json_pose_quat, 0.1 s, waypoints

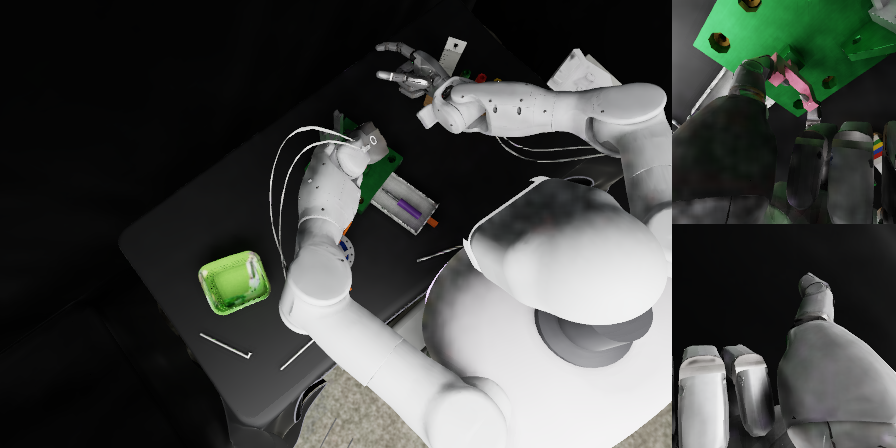R 623 -150 236, 60 80 -2, -69 53 48, 94, tips -58 -45 197, -57 -157 196, -22 -78 94, -2 -80 88, 17 -86 79. L 497 -13 112, 25 7 -97, 28 -96 0, 55, tips -57 65 193, -58 134 194, -27 82 91, -7 83 86, 12 89 76. Camera 222 258 1208, 16 -11 -98, -59 -81 -1
{"right": {"position": [0.623, -0.150, 0.236], "rotation": [0.528, -0.149, 0.698, 0.460], "gripper": 0.094, "thumb": [-0.058, -0.045, 0.197], "index": [-0.057, -0.157, 0.196], "middle": [-0.022, -0.078, 0.094], "ring": [-0.002, -0.080, 0.088], "little": [0.017, -0.086, 0.079]}, "left": {"position": [0.497, -0.013, 0.112], "rotation": [0.019, -0.981, -0.141, -0.130], "gripper": 0.055, "thumb": [-0.057, 0.065, 0.193], "index": [-0.058, 0.134, 0.194], "middle": [-0.027, 0.082, 0.091], "ring": [-0.007, 0.083, 0.086], "little": [0.012, 0.089, 0.076]}}

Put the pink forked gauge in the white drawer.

{"left": {"position": [0.497, -0.013, 0.116], "rotation": [0.019, -0.981, -0.143, -0.126], "gripper": 0.013}}
